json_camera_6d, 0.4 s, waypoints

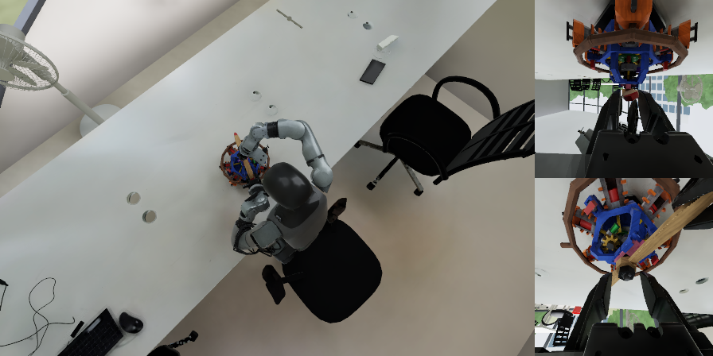R -101 -102 1153, -22 17 96, -52 81 -27, 38. L -71 -13 1150, -29 -62 73, -94 32 -10, 22. Camera 1235, -1 -30 -95
{"right": {"position": [-0.101, -0.102, 1.153], "rotation": [0.823, 0.560, 0.092, -0.521, 0.810, -0.268], "gripper": 0.038}, "left": {"position": [-0.071, -0.013, 1.150], "rotation": [0.173, 0.712, 0.680, -0.942, 0.322, -0.098], "gripper": 0.022}}

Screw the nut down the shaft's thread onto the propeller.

{"right": {"position": [-0.101, -0.104, 1.153], "rotation": [0.966, 0.135, 0.219, -0.063, 0.951, -0.304], "gripper": 0.038}, "left": {"position": [-0.071, -0.013, 1.150], "rotation": [0.172, 0.713, 0.680, -0.942, 0.321, -0.098], "gripper": 0.000}}
